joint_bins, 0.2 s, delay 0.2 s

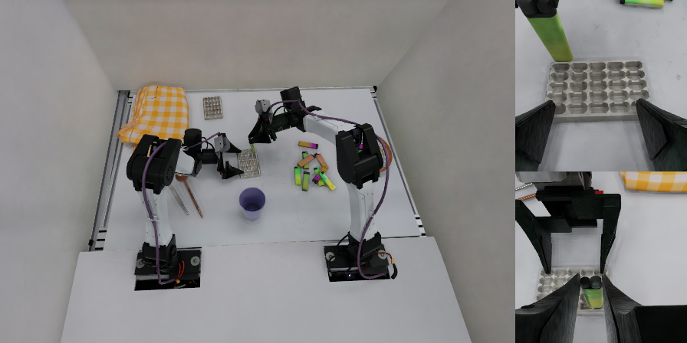R joints 23 126 94 -17 -68 -45, 405 28 117, -14 95 -26, 99 14 -3, 22. L joints -12 122 49 43 70 28, 364 74 27, 11 -98 -18, -99 -11 0, 90. Camera -153 38 917, 47 -3 -88, -4 -100 2

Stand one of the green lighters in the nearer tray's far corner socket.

128 129 127 130 128 128 23 128 128 128 128 128 128 238
